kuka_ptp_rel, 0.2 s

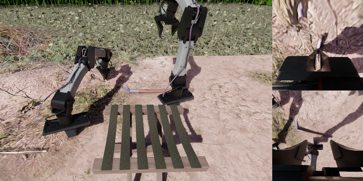R joints -11 86 109 -87 -4 -9, 275 -356 388, 45 -1 -89, -2 -100 0, 87. L joints -31 161 138 -52 -22 -54, 501 58 8, 39 21 -90, 44 -90 -1, 11. Camera -545 139 623, 76 -27 -59, -33 -94 0

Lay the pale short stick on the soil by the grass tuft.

L: PTP_REL {A1 -0.03, A2 -4.23, A3 -1.04, A4 0.75, A5 0.05, A6 -0.08}
L: GRIP(0.0)
